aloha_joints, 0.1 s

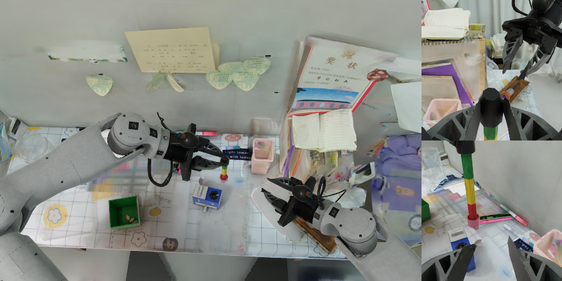R joints -28 10 4 -129 66 4 20, 366 -163 271, 53 71 -46, 80 -60 1, 36. L joints -11 -42 22 -98 -78 5 -42, 412 -43 331, -3 -89 -46, -100 3 1, 23. Camera 66 -32 1227, 41 2 -91, 4 -100 -1
[-0.189, -0.739, 0.388, -1.705, -1.358, 0.093, -0.739, 0.28, -0.488, 0.170, 0.069, -2.254, 1.154, 0.070, 0.357, 0.44]

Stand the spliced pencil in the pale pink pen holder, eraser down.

[-0.189, -0.739, 0.388, -1.705, -1.358, 0.093, -0.739, 0.09, -0.514, 0.202, 0.037, -2.253, 1.140, 0.028, 0.346, 0.44]
